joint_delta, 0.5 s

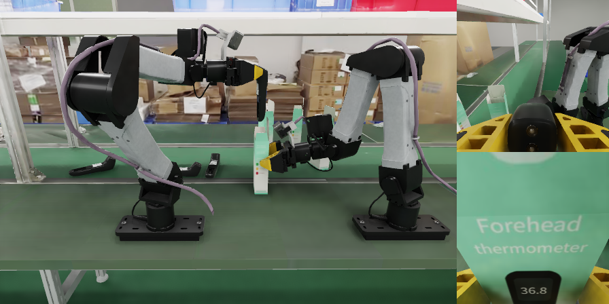R joints 32 102 23 60 -54 -15, 219 19 103, 3 98 -18, 100 -4 -2, 66. L joints -20 56 44 10 61 1, 212 49 354, 16 -99 -2, -99 -16 1, 34. Camera -581 126 420, 94 0 -35, 0 -100 0

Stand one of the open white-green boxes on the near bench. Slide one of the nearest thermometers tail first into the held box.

R499504499497485486499 L471498470540456495466
